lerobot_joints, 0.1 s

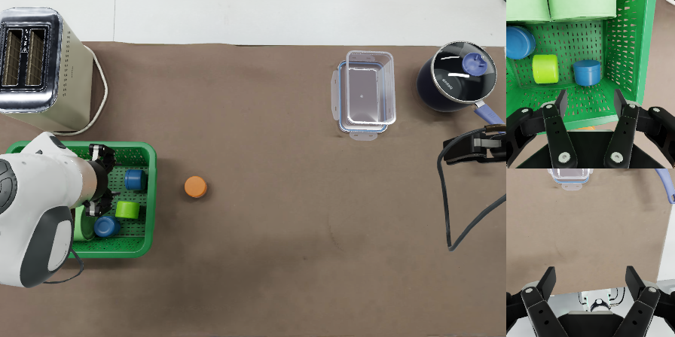R joints 1 1 7 -81 -5 81 12, 536 -340 399, 2 -10 -99, -5 -99 10, 87. L joints 12 -7 -28 -128 -4 132 -96, 539 292 146, 16 -3 -99, 98 -6 17, 60. Camera 446 7 862, 16 -2 -99, 0 -100 2
{"right_j1.pos": 0.8, "right_j2.pos": 0.7, "right_j3.pos": 7.2, "right_j4.pos": -80.6, "right_j5.pos": -4.9, "right_j6.pos": 80.9, "right_j7.pos": 11.7, "right_grip.pos": 99, "left_j1.pos": 12.4, "left_j2.pos": -6.7, "left_j3.pos": -28.2, "left_j4.pos": -127.8, "left_j5.pos": -4.1, "left_j6.pos": 132.0, "left_j7.pos": -96.1, "left_grip.pos": 69}

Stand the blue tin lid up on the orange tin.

{"right_j1.pos": 0.8, "right_j2.pos": 0.7, "right_j3.pos": 7.2, "right_j4.pos": -80.6, "right_j5.pos": -4.9, "right_j6.pos": 80.9, "right_j7.pos": 11.7, "right_grip.pos": 99, "left_j1.pos": 12.0, "left_j2.pos": -5.4, "left_j3.pos": -27.0, "left_j4.pos": -127.5, "left_j5.pos": -10.2, "left_j6.pos": 131.9, "left_j7.pos": -91.4, "left_grip.pos": 69}
